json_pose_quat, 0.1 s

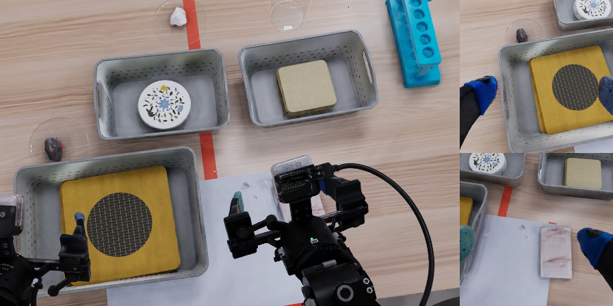R 230 -82 164, 76 12 -64, 15 -99 -2, 93. L 236 217 161, 74 -17 -65, -21 -98 3, 94. Camera 51 5 903, 30 -4 -95, -14 -99 0
{"right": {"position": [0.230, -0.082, 0.164], "rotation": [0.039, -0.903, -0.063, -0.423], "gripper": 0.093}, "left": {"position": [0.236, 0.217, 0.161], "rotation": [0.055, 0.903, -0.088, 0.416], "gripper": 0.094}}

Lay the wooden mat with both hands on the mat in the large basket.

{"right": {"position": [0.230, -0.086, 0.163], "rotation": [0.029, -0.904, -0.066, -0.421], "gripper": 0.094}, "left": {"position": [0.238, 0.222, 0.162], "rotation": [0.041, 0.903, -0.094, 0.418]}}
